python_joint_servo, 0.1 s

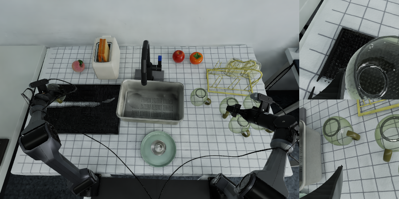R joints -38 77 -58 41 62 -38, 304 -372 194, 54 27 -79, -12 -91 -39, 99. L joints 35 114 -75 -37 17 43, 446 563 82, 62 24 -75, 37 -93 1, 89. Camera 9 -1 937, 42 3 -91, 3 -100 -2
right.servo_j([-0.671, 1.349, -1.014, 0.709, 1.084, -0.660])
right.gripper.move(0.099)
left.servo_j([0.607, 1.983, -1.316, -0.650, 0.293, 0.758])
left.gripper.move(0.089)

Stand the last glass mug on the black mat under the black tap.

right.servo_j([-0.546, 1.395, -1.080, 0.717, 1.091, -0.386])
right.gripper.move(0.058)
left.servo_j([0.577, 1.910, -1.311, -0.544, 0.310, 0.634])
left.gripper.move(0.048)
